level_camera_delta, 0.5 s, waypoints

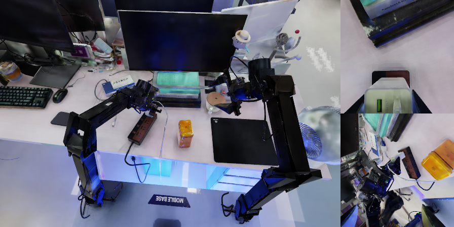R 178 544 458, -63 67 39, 36 69 -62, 74. L -85 779 564, 21 88 43, 90 0 -44, 43. Camera 877, 2 82 57, 100 -3 0

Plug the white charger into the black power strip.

R500500500500500500501 L500509499499500501457
